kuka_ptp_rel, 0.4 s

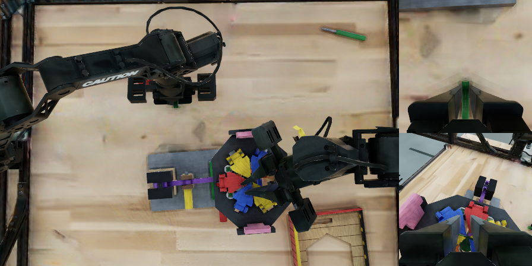R joints 1 76 48 -8 -17 164, -59 -70 195, -31 76 -57, 91 41 5, 13. L joints 24 130 93 -60 13 -67, 120 79 16, -26 -1 -97, -2 100 0, 10. Camera 3 -4 870, 5 3 -100, 0 -100 -3

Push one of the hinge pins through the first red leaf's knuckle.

R: GRIP(12.4)
L: PTP_REL {A1 -1.63, A2 -5.44, A3 2.40, A4 -3.76, A5 -0.57, A6 -1.30}
L: GRIP(0.0)
